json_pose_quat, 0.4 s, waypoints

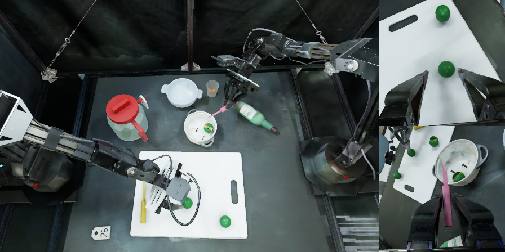R 194 -119 115, -63 54 -56, 77 32 -56, 13. L -97 32 63, -25 -59 -77, -90 44 -5, 48. Camera -223 11 811, 44 0 -90, -3 -100 -1
{"right": {"position": [0.194, -0.119, 0.115], "rotation": [0.470, -0.583, -0.663, 0.009], "gripper": 0.013}, "left": {"position": [-0.097, 0.032, 0.063], "rotation": [0.277, 0.490, -0.803, 0.198], "gripper": 0.048}}

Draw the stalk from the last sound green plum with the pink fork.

{"right": {"position": [0.201, -0.135, 0.104], "rotation": [0.596, -0.528, -0.605, 0.010], "gripper": 0.000}, "left": {"position": [-0.130, -0.012, 0.075], "rotation": [0.311, 0.488, -0.766, 0.279]}}
